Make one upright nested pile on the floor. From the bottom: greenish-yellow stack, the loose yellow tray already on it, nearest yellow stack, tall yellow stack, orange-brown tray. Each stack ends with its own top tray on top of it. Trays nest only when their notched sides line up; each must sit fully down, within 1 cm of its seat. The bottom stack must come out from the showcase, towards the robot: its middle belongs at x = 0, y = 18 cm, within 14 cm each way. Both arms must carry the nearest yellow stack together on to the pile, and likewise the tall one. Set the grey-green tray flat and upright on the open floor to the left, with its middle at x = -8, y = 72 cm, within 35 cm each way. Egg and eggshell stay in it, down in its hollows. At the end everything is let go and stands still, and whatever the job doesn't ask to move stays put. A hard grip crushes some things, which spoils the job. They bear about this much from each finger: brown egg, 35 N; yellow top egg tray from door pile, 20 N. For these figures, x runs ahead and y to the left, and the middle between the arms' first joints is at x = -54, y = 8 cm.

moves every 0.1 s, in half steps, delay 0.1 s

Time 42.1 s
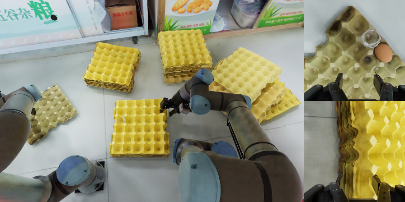C560 R514719357450586489414450504058 L332716358502598520400500507062

hold
hold
hold
L515498504500502498500
L553492518501502492500
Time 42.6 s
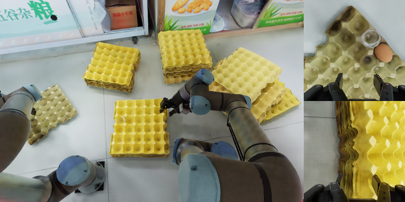C560 R514719357450586489414450505058 L332716358502598520400500507062

L613486532500504484500
L670480537497504476500
L715476528492506471500
L743474506488508465500
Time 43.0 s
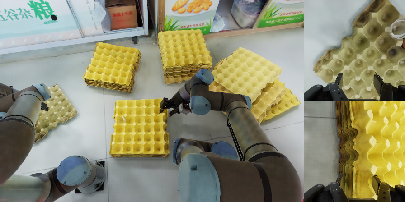C560 R514719357450586489414450505058 L354714363513597519401511509062

L757474476481508464500
L757476444473508465500
L741478413468508468500
L714482389464508472500
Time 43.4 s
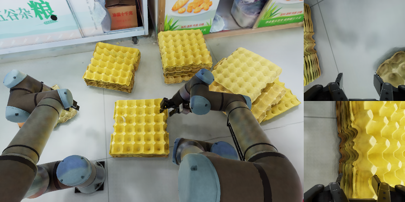C560 R514719357450586489414450505058 L405709356537593502408537510062

L680486375463508478500
L642490376464508486500
L605494388467506490500
L571496410473504495500
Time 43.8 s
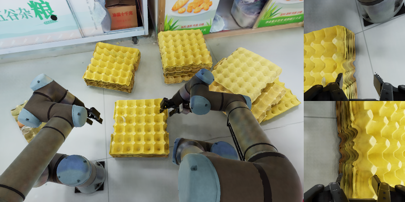C560 R514719357450586489414450505058 L431707336546587482412548505062

L539498443483502496500
L517500474494502499500
L503500494
hold
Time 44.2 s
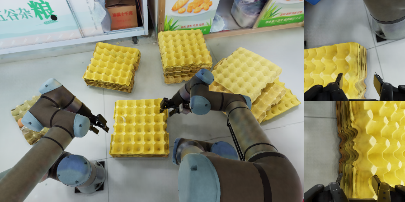C560 R514719357450586489414450505058 L439706326548584473413550502062

hold
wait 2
L507510495
L513518492
L519526488
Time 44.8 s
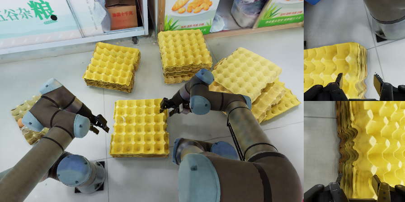C560 R514719357450586489414450505058 L440708326548584473413550502062

L519526490
L519526488
L519526490
L517526490500498500500
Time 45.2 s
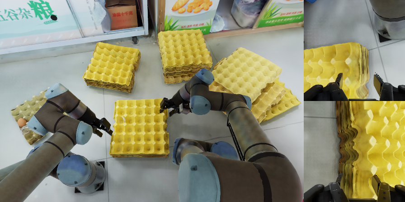C560 R514719357450586489414450505058 L443712324548584473413550502062

L515520492
L513520490
R500502500500498500500 L513520490
R500502500 L509516493
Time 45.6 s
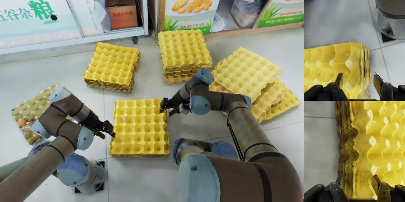C560 R514719357450586489414450505058 L445716322548584474413550501062

R502500498 L509516495
R502498500 L509516495
L509518493
R500500500 L507514495
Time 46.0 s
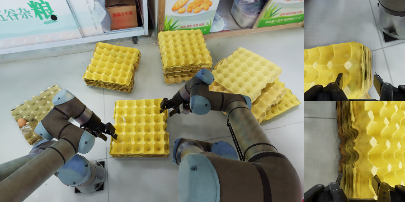C560 R514719357450586488414450504058 L447719322548584474413550501062

R500500500500498500500 L507514495
L507514495
L507512495
R500500500500498500460 L504506498498500500460
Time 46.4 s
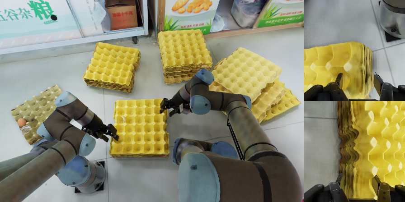C560 R514719357450586488414450504058 L448721321548584474413550501062

R500498500500498500460 L502502498498500500460
R500498500500498500460 L500500498500500500460
R500498500500500500460 L500500498500500500460
R500498500500500500460 L500498500500500500460
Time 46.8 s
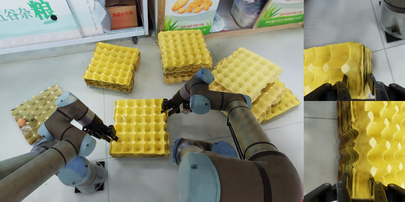C560 R514719357450586487414450503041 L448722321548584473413550501041

R500498502500500500460 L500498500500500500460
R500498502 L502498500500500500460
R500498502 L502498500
R500492502 L502492500
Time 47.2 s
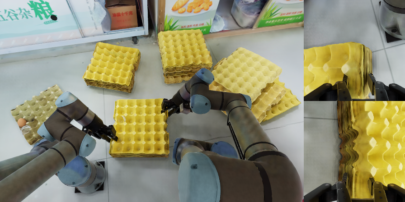C560 R514719357450586487413450503041 L448721321547584473413549501040

R500486500 L500486500
R500470502 L500470500
R500458502 L500458500
R500468502 L502468502
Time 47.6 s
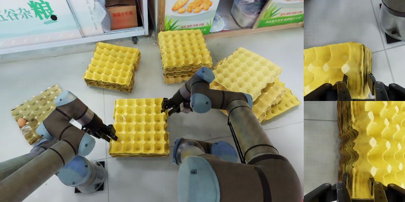C560 R514715356450586487414450503041 L448717321547584473413549501040

R500484502 L502486500
hold
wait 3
R498484502 L500484500
R498468500 L500468500
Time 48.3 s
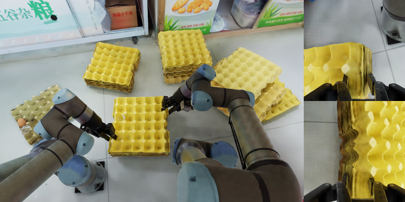C560 R514713357450586487413450503041 L448715321547584473413550501040

R497436508 L497436508
R494418513 L494416517
R484402534 L485400538
R477402545500502500490 L476400551500502500490
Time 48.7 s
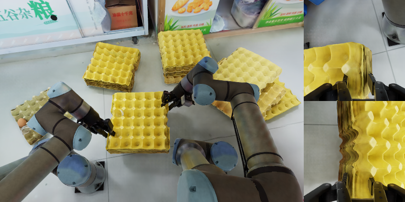C560 R513699359450586487413450503041 L447701323547584473413550501040

R472408564500504500490 L467406573500504500490
R468416568 L462416581
R464424579500504500490 L459424590500504500490
R462428581500504500490 L457428592500504500490
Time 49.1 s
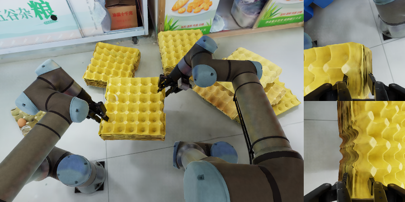C560 R508682372450586489414450505041 L441685337547584472413550503040

R462432583500506500490 L457430594500506500490
R460432584 L455432594
R460432584500504500490 L455432594500504500490
R460432584500504500490 L455432594500504500490
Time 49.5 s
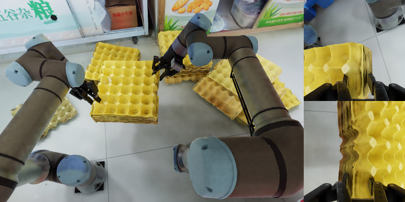C560 R500670387449586490414450507040 L433672355546584471413550506040

R462432583500506500490 L458432596
R462434583 L457432594500504500490
R460432584498504500490 L456432596500504500490
R460434584498504500490 L455434594500506500490
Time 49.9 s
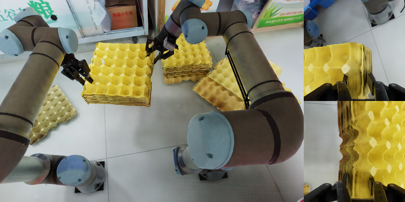C560 R495659401449586492414450509040 L426661370546584470414550508040

R474458554 L471458560
R489484522 L487484526
hold
hold
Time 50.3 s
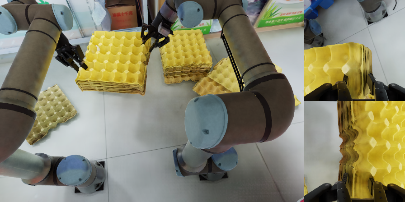C560 R490652409449586492414450511040 L421654380545584469414550510040

hold
R495504509 L495504509
R490508519 L490508519
R485512528 L485512528
R485512528 L486512530
R485512526 L485512528
R489508522 L489508524
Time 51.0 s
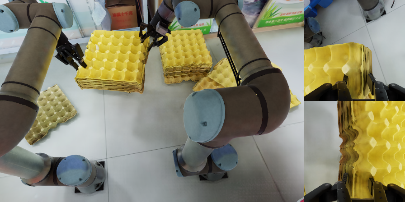C560 R488654414449586492414450511040 L419656385545584469414550509040

R489510522500502500490 L489510522
R489510524 L487510526
R485512526 L485512528
R485512528 L486512530500502500490
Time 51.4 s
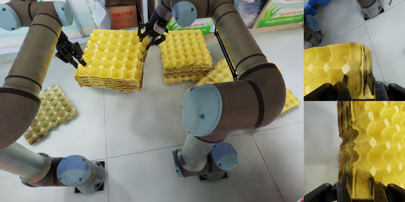C560 R486656418449586492414450512040 L417658389545584469414550509040

R485512526 L485512528
R490510519 L491508521
R490508519 L490508519
R489510522 L491510521
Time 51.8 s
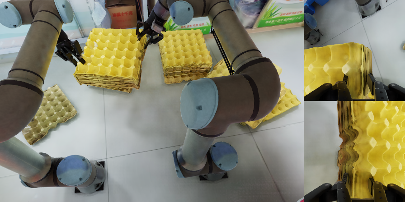C560 R484658422449586492414450512040 L415660393545584468414550510040

R485512526 L485512528
R487514526500502500490 L485512528
R487514526 L485512528
R492510517 L492508517
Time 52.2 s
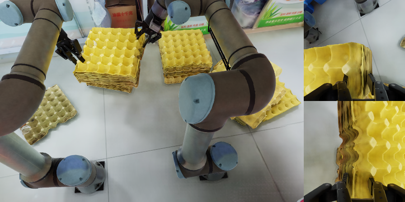C560 R482660426449586493414450512040 L413662397545584468414550510040

R490508519 L492510519500502500490
R490510519 L491510521
R485512528 L485514528
R485514526 L485514526
